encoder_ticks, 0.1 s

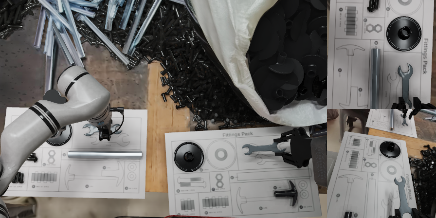R joints 14 71 -130 -80 -74 -48 73, 277 -230 82, 13 52 -84, 97 12 22, 25. L joints -45 -99 129 67 124 77 -314, 327 187 39, -1 -1 -100, 100 4 -1, 21. Camera 134 45 1034, 24 0 -97, 2 -100 0
2212,2859,565,1142,1208,1504,2877,25,1539,924,3513,2811,3455,2921,-1520,21

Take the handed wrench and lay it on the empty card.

2207,2889,575,1220,1229,1486,2809,0,1539,925,3512,2811,3455,2921,-1520,21
